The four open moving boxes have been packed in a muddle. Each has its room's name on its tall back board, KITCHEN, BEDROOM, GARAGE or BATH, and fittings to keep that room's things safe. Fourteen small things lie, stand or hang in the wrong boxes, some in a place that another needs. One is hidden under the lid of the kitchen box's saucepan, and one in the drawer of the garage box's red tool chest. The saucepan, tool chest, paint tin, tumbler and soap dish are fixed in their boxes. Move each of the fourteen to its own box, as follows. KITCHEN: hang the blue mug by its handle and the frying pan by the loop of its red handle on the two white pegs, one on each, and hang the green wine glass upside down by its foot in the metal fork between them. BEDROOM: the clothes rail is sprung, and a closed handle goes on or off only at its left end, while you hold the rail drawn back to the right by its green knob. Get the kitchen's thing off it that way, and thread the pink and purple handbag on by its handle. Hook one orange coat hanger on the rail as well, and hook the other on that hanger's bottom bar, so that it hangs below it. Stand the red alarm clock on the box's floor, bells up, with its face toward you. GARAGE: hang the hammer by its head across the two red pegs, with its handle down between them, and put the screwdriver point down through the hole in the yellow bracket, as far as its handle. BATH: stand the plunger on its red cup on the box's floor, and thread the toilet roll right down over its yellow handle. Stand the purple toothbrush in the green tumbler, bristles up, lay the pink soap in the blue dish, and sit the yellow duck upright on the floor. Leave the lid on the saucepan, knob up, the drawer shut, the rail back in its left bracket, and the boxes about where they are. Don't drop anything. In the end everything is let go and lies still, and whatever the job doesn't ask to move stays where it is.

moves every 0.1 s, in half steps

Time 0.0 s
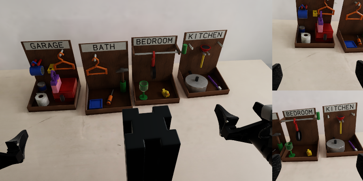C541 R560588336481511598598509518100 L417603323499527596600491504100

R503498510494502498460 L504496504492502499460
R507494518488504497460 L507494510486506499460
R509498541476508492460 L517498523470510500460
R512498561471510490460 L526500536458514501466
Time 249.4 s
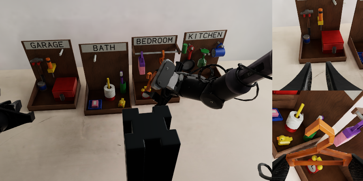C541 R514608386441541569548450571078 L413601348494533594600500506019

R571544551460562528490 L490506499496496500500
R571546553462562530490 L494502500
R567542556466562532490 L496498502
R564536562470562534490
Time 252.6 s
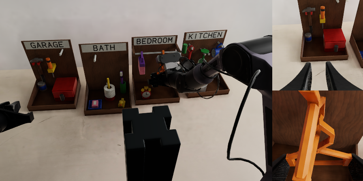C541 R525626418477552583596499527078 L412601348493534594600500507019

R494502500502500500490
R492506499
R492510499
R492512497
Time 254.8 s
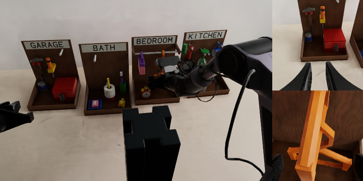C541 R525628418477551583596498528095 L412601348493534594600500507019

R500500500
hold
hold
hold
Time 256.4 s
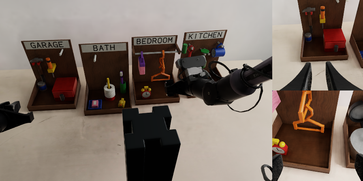C541 R539612389479553582597499525096 L412601348493534594600500507019

R576456373506506500500
R576456373510508503500
R576454377520510503500
R574452380526512506500
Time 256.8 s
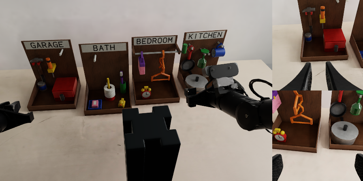C541 R552602368482544588598498521096 L412601348493534594600500507019

R554462409524510506500
R536470438520506503500
R518490469510504501500
R509502485
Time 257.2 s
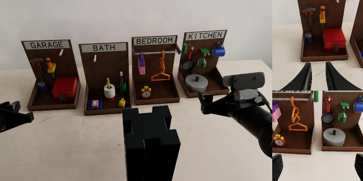C541 R557596359484533593598499517096 L412601348493534594600500507019

R506508492
R504508496
R502510496
R500510496
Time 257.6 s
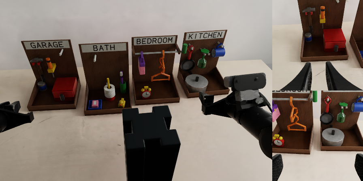C541 R558596358485533593599499517096 L412601348493534594600500507019

R502508496
R502504498
hold
hold
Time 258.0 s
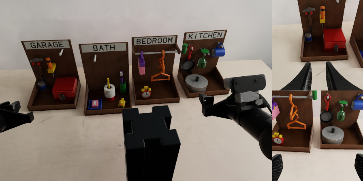C541 R558597358485534593599498517096 L412601348493534594600500507019

hold
hold
hold
hold
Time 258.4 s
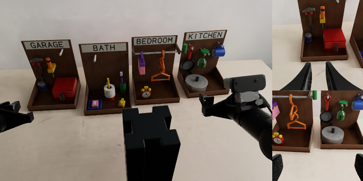C541 R558597358485534593599498517096 L412601348493534594600500507019

hold
hold
hold
hold
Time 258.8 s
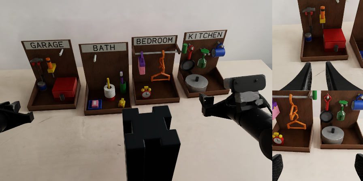C541 R558597358485534593599498517096 L412601348493534594600500507019

hold
hold
hold
hold
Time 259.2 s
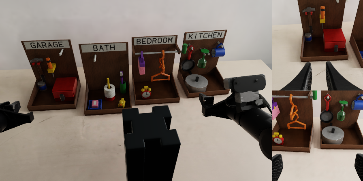C541 R558597358485534593599498517096 L412601348493534594600500507019

done
